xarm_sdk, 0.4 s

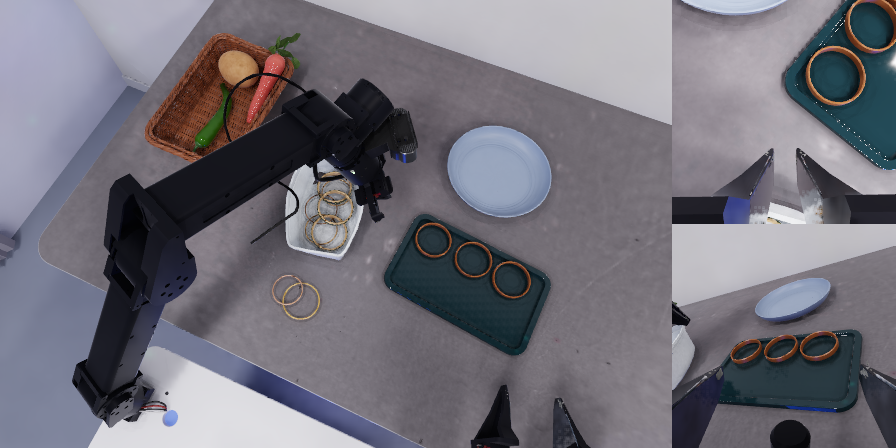R 232 -249 138, 95 27 -18, 20 -93 -32, 88. L 462 48 103, 16 -46 -87, -84 -53 12, 14. Camera 133 -7 784, 33 15 -93, 39 -92 0
right.set_servo_cartesian([231.7, -249.2, 137.8, -120.1, -68.4, -45.9])
right.set_gripper_position(849)
left.set_servo_cartesian([462.5, 48.0, 103.4, 172.0, -28.2, -54.0])
left.set_gripper_position(136)

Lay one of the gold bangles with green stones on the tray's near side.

right.set_gripper_position(850)
left.set_servo_cartesian([454.0, 139.7, 100.1, 178.4, -30.9, -56.7])
left.set_gripper_position(133)
